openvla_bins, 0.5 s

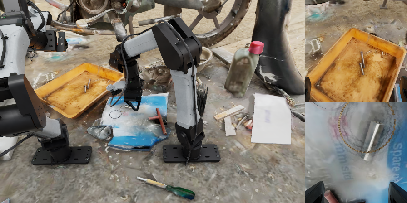R -67 7 884, 9 78 62, 9 -63 77, 68. L -371 -209 767, 1 -10 100, 100 -2 -1, 98. Camera 636, -1 -76 -65

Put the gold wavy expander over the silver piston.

99 130 136 126 136 107 176 128 128 128 128 128 128 255
